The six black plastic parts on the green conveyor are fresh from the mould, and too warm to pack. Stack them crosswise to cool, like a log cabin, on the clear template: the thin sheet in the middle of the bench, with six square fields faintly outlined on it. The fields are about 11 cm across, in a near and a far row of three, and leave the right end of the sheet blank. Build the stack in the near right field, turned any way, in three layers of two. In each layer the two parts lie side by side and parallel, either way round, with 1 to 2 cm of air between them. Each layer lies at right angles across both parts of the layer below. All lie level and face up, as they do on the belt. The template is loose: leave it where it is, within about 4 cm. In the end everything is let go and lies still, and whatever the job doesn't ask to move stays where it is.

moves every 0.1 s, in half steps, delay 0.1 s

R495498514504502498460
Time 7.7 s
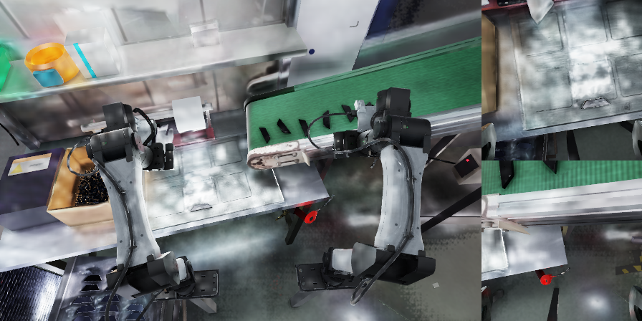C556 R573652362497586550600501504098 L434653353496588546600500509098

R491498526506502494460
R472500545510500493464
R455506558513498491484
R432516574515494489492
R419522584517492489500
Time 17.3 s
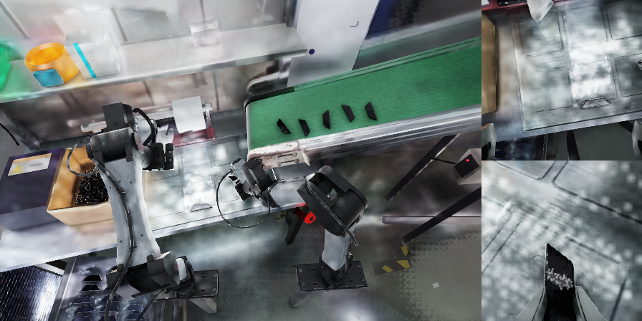C556 R490723375450568554574500567020 L434653353496588546600500509098

hold
R500510492498496498490
R501518488496494498490
R503526486494494498504
R503532486494494496500
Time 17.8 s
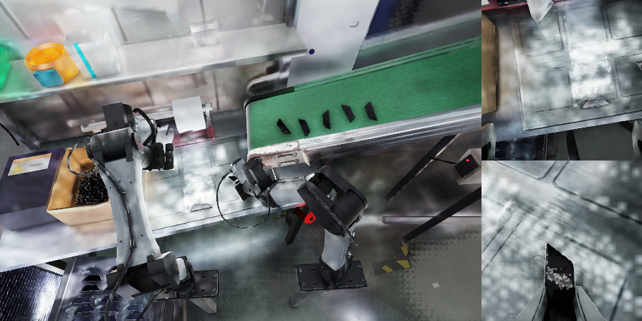C556 R490723375450568554574500568020 L434653353496588546600500509098

R505536486494494496500
R505536488494494496490
R505538488492494498490
R507540486492494496504
R507530488492496498500
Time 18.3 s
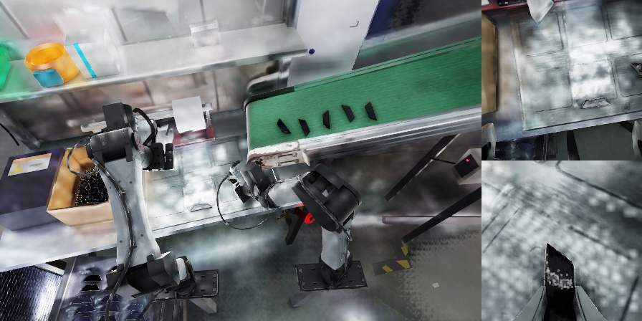C556 R490727375451569553572499569020 L434653353496588546600500509098

R509528484492496496500
R511530483490496495490
R511530481490496495490
R511530483490496495504
R511530481490498495500
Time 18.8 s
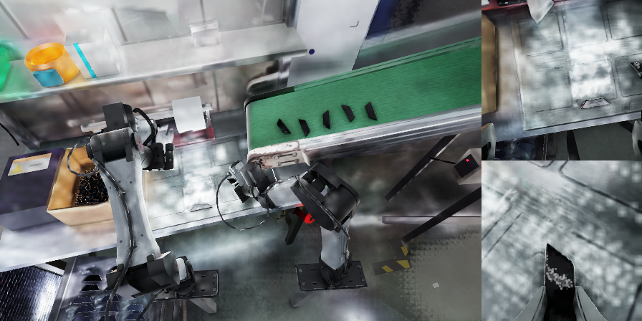C556 R489727375449568553571499570020 L434653353496588546600500509098

R513528481490498493500
R513528481490498493490
R513528483490498493490
R513528483490498493504
R513528483490500491500
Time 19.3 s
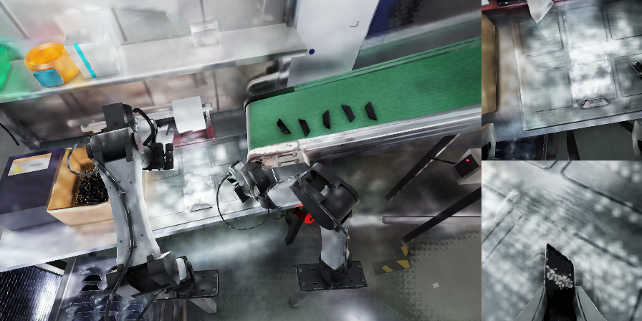C556 R489727375448567552571500571020 L434653353496588546600500509098

R513526483490500491500
R513526483490500491490
R515526485490500491514
R515526485490500491509
R511510487494500494505
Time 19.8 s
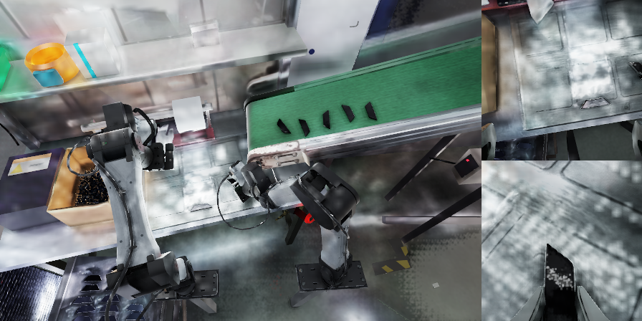C556 R489727376448567552571500571027 L434653353496588546600500509098

R507494488498500496500
R502452498506502502500
R498410504515502511500
R513402489508506492500
R521394481503512478500
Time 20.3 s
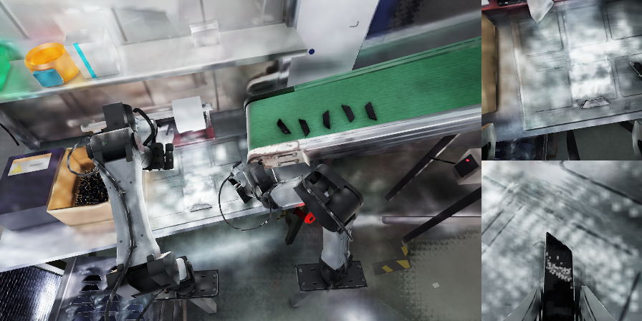C556 R491726373449569550571501571029 L434653353496588546600500509098

R515360487505512474515
R506334500509510476515
R522316531511514483508
R541316552511518485500
R572338574509522482500
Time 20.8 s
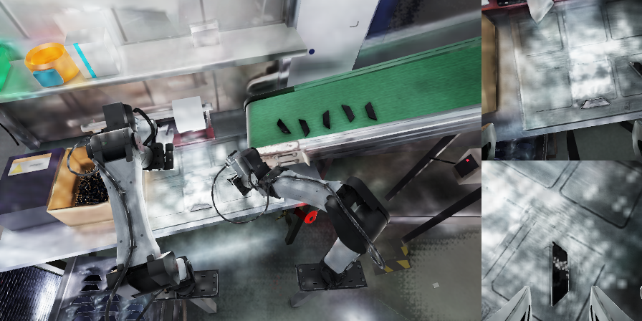C556 R492703371459576550572493569043 L434653353496588546600500509098

R595356587507526482500
R615380592507530482500
R617400590507528480500
R618422584505528480500
R618430580507526482500
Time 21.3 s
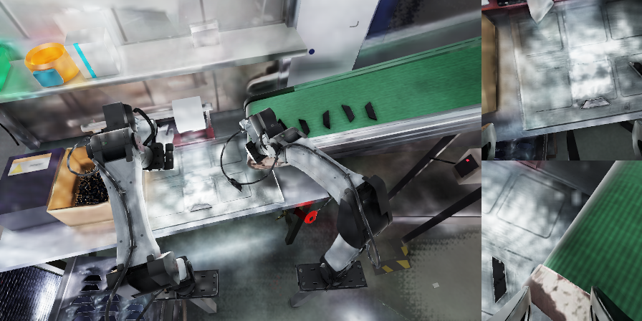C556 R510683389476580555581485557043 L434653353496588546600500509098

R604432572509524484500
R593434563513522489500
R569438552515518491500
R554444543516514493500
R532446532516510497500
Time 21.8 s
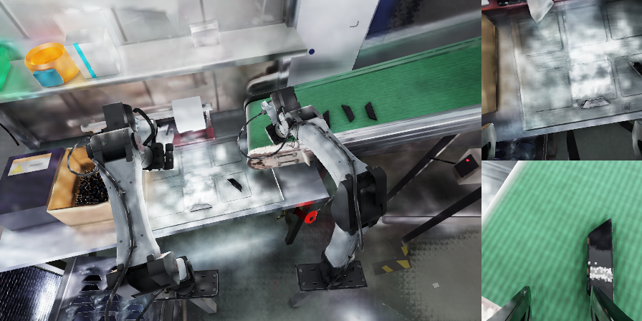C556 R528679400491584554586480546043 L434653353496588546600500509098

R519446525518506499500
R509444523520504499500
R507442522520504501500
R507442522520506501500
R507442522520506501500
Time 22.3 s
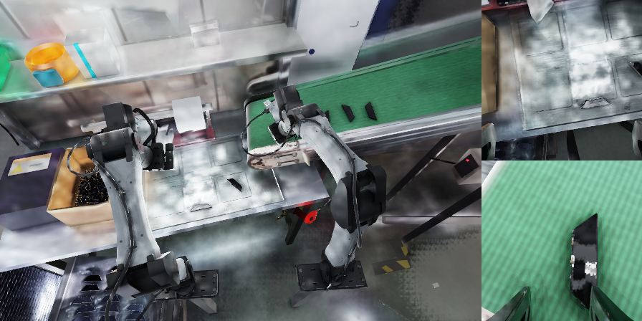C556 R530679401493584553586479545043 L434653353496588546600500509098

R505448520518506501500
R505462514514504501500
R504472508510502503500
R502480506508502502500
R500482502508500502500
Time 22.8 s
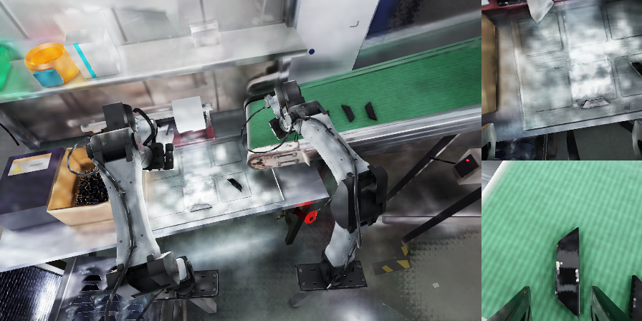C556 R531675403495581558587476543043 L434653353496588546600500509098

R498484502506500502500
R498490500
hold
R498506498
R498506498
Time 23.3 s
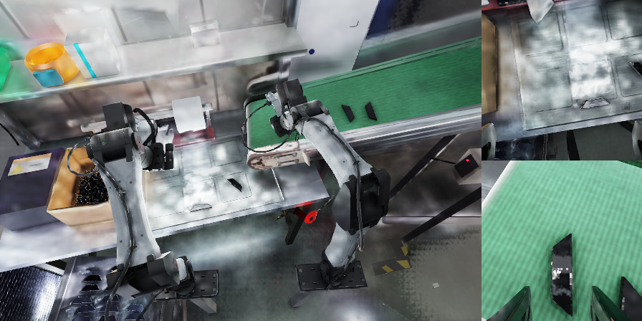C556 R531672404494579561588475541043 L434653353496588546600500509098

R498506498
R498506498
R498506498
R498506498
R498506498
R500506498
R500506498
R500506498
R498506498
R499516510496504498500
R503526522494506498500
R507542526494506498500
R509554526494506496500
R511548521496504498500
R513546517
R511542515
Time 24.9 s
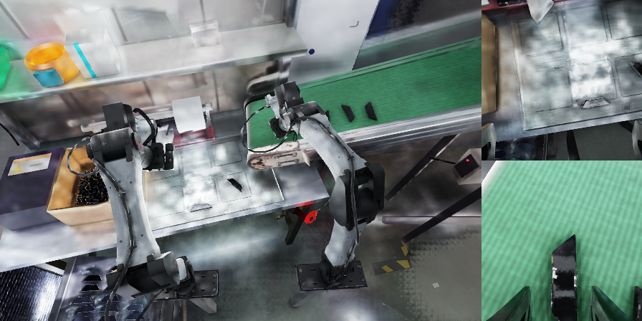C556 R532678406496581559588475541043 L434653353496588546600500509098

R509540515
R507540510498502498500
R510542507
R508534504496500498470
R508528504496500498470
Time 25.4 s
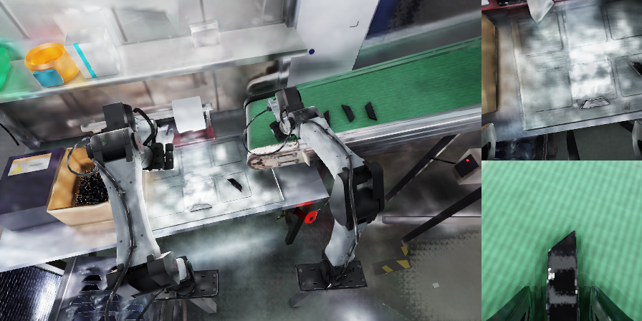C556 R533683407496580560589475539036 L434653353496588546600500509098

R510528497492502496485
R510528497492502496494
R512528497492502496494
R512528497492502496494
R512514495494502496504
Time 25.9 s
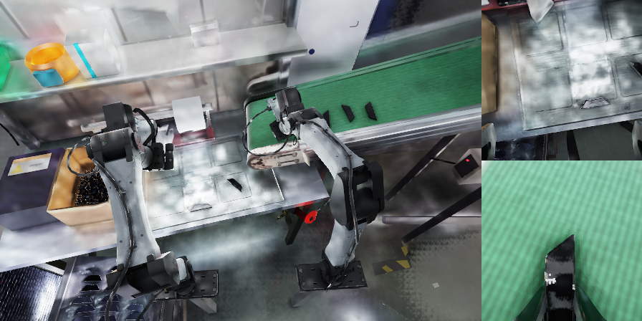C556 R533683408495580560589476539020 L434653353496588546600500509098

R513498491498500498500
R513478489502500498500
R515460485506502500500
R487454475508498504500
R456448466510494509500
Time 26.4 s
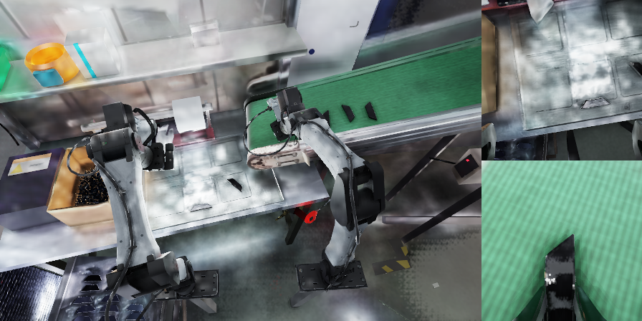C556 R533682407496579561589476539020 L434653353496588546600500509098

R414450451511488515500
R383454442513482519500
R362466426513476523500
R356470426515474527500
R354480424514474531500
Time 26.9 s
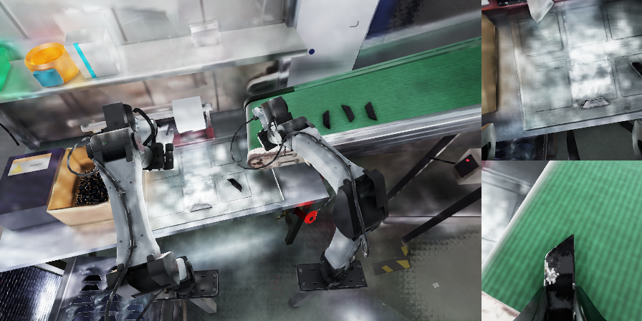C556 R517682396486579559585480548020 L434653353496588546600500509098

R354488424514474535500
R362510428512474537500
R369528435510476537500
R385552446508478536500
R394566454506478538500
